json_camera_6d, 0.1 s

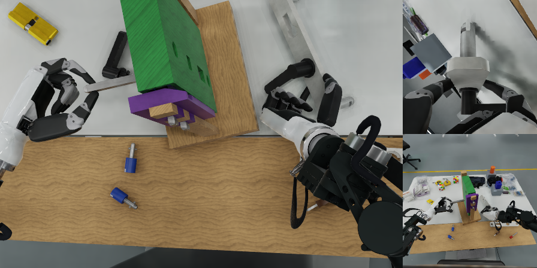R 184 -78 807, 35 -80 50, -45 33 83, 37, tips -3 106 205, -4 164 211, -13 120 143, -34 125 144, -52 130 146. L -144 -63 686, 98 -19 -8, -18 -98 12, 9, tips 11 121 203, 12 151 207, 20 119 144, 41 125 145, 59 131 146. Camera 859, -21 -8 -97
{"right": {"position": [0.184, -0.078, 0.807], "rotation": [0.824, 0.511, 0.243, -0.448, 0.327, 0.832], "gripper": 0.037, "thumb": [-0.003, 0.106, 0.205], "index": [-0.004, 0.164, 0.211], "middle": [-0.013, 0.120, 0.143], "ring": [-0.034, 0.125, 0.144], "little": [-0.052, 0.130, 0.146]}, "left": {"position": [-0.144, -0.063, 0.686], "rotation": [0.104, 0.098, 0.990, -0.181, -0.977, 0.115], "gripper": 0.009, "thumb": [0.011, 0.121, 0.203], "index": [0.012, 0.151, 0.207], "middle": [0.020, 0.119, 0.144], "ring": [0.041, 0.125, 0.145], "little": [0.059, 0.131, 0.146]}}

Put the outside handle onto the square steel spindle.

{"right": {"position": [0.184, -0.077, 0.796], "rotation": [0.825, 0.512, 0.239, -0.447, 0.333, 0.830], "gripper": 0.000, "thumb": [-0.003, 0.105, 0.205], "index": [-0.004, 0.164, 0.211], "middle": [-0.013, 0.120, 0.143], "ring": [-0.034, 0.125, 0.144], "little": [-0.052, 0.130, 0.146]}, "left": {"position": [-0.144, -0.062, 0.685], "rotation": [0.104, 0.098, 0.990, -0.181, -0.977, 0.116], "gripper": 0.000, "thumb": [0.011, 0.120, 0.204], "index": [0.012, 0.152, 0.207], "middle": [0.020, 0.119, 0.144], "ring": [0.041, 0.125, 0.145], "little": [0.059, 0.131, 0.146]}}
